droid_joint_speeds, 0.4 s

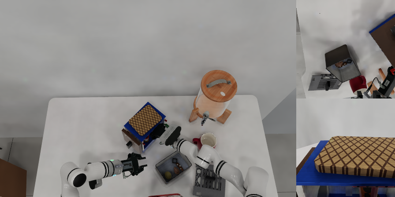R joints 38 105 -140 -62 30 2 20, 492 16 113, 62 60 -50, 70 -72 0, 9. L joints -15 -108 86 116 -68 -90 -124, 300 59 219, 24 -69 -68, 97 13 20, 24. Camera 55 46 1328, 44 -2 -90, -7 -100 -1

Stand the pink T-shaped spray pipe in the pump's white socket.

[0.00, 0.00, -0.01, 0.02, 0.00, -0.02, 0.00, 1.00, 0.00, 0.00, 0.00, 0.00, 0.00, 0.00, 0.00, 0.61]
